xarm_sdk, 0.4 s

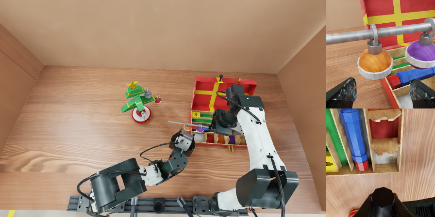R 312 -233 166, 3 22 -98, -99 12 0, 17. L 295 -119 123, 90 -40 -19, -41 -91 0, 48. Camera 54 -19 862, 45 2 -89, 3 -100 -1
right.set_servo_cartesian([312.2, -232.7, 165.8, 179.9, 12.8, -97.2])
right.set_gripper_position(153)
left.set_servo_cartesian([295.1, -119.4, 122.6, -179.0, -79.2, -25.2])
left.set_gripper_position(435)

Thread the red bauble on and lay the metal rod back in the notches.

right.set_servo_cartesian([307.7, -277.7, 165.6, 179.8, 12.8, -97.3])
right.set_gripper_position(119)
left.set_servo_cartesian([288.8, -108.7, 139.0, -187.8, -80.6, -16.0])
left.set_gripper_position(443)
